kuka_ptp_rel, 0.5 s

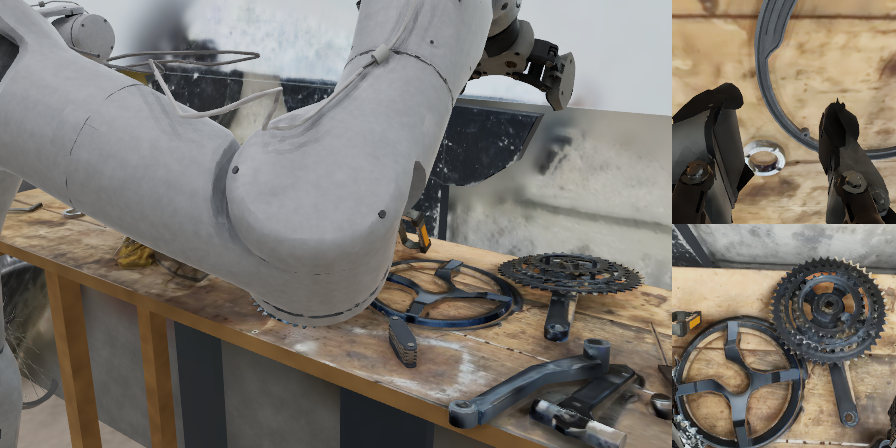R joints -28 -31 68 -101 -23 8 76, 555 -351 267, 77 19 -61, 26 -97 3, 120. L joints 54 -16 -64 -111 12 42 -88, 375 384 69, 16 -2 -99, 26 -96 6, 38. Camera -110 -767 360, 64 70 -32, 74 -67 0

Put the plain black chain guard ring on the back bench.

L: PTP_REL {A1 -15.72, A2 -0.17, A3 19.24, A4 4.91, A5 -3.80, A6 3.03, A7 0.00}
